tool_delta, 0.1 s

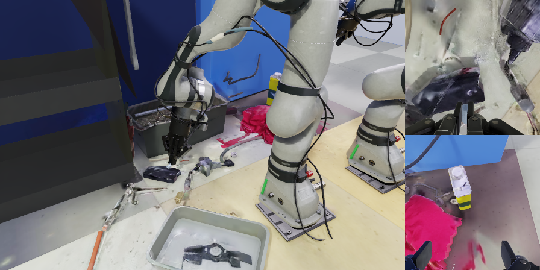R 563 341 1244, -19 88 43, 89 -2 45, 89. L -113 651 822, -23 93 -29, 79 1 -61, 11. Camera 724, 0 54 84, 100 0 0

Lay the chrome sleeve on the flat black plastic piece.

L502500526502498506489
